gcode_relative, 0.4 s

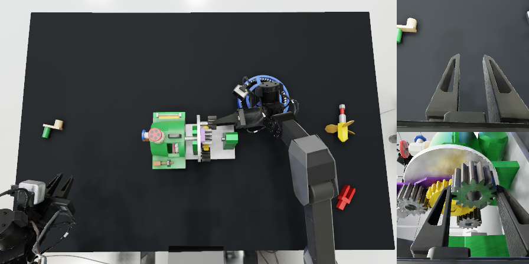R 460 -47 73, -16 99 -1, 7 0 -100, 42. L 297 340 191, 78 -12 -61, -15 -99 0, 21. Camera 325 3 853, 14 0 -99, 0 -100 0

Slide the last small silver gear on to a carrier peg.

T1 G91 G1 X3.1 Y-4.1 Z0.6 A0.1 B0.5 C-0.3 S0.0
